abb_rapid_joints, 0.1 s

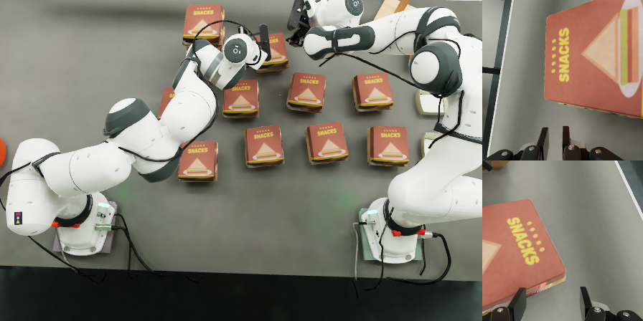R joints -4 41 29 -106 -3 172 -60, 693 -188 129, 37 42 -83, 92 -27 28, 57. L joints -84 65 51 -85 -34 162 45, 642 -18 127, 65 -10 -75, -76 -20 -62, 18. Camera -222 -20 1242, 33 1 -94, 3 -100 0
T_ROB_R: MoveAbsJ [-3.8,40.7,28.5,-105.5,-2.6,171.9,-60.4], vmax, fine, tool0;
T_ROB_R: g_MoveTo 56.5;
T_ROB_L: MoveAbsJ [-83.9,65.0,51.0,-85.2,-34.5,161.8,44.7], vmax, fine, tool0;
T_ROB_L: g_MoveTo 17.7;

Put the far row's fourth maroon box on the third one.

T_ROB_R: MoveAbsJ [-8.1,38.1,32.2,-109.4,-4.1,168.3,-65.8], vmax, fine, tool0;
T_ROB_L: MoveAbsJ [-83.5,66.6,51.4,-83.9,-33.9,162.0,43.8], vmax, fine, tool0;
